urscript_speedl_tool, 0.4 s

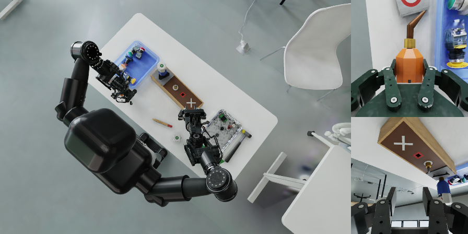R 82 1071 242, -2 71 70, -100 1 -4, 42. L -334 1269 393, -19 97 15, 66 1 75, 49. Camera 1316, 0 98 18, 100 0 0

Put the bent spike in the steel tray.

speedl(in_tool([0.017, 0.051, 0.072, -0.22, -0.27, -0.16]), a=5) # right
rq_move(133) # right
speedl(in_tool([-0.024, 0.057, -0.082, -0.09, -0.27, -0.11]), a=5) # left
rq_move(238) # left
